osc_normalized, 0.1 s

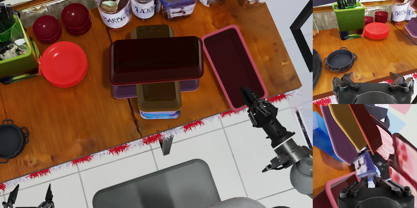R 377 -344 138, 97 26 -4, 14 -40 91, 18. L 296 319 129, 78 -24 -58, -29 -96 0, 89. Camera 134 9 1248, 24 -8 -97, -31 -95 0

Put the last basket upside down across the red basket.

[-0.099, -0.015, -0.096, -0.114, 0.007, -0.220, 0.59, 0.000, 0.000, 0.000, 0.000, 0.000, 0.000, -1.00]
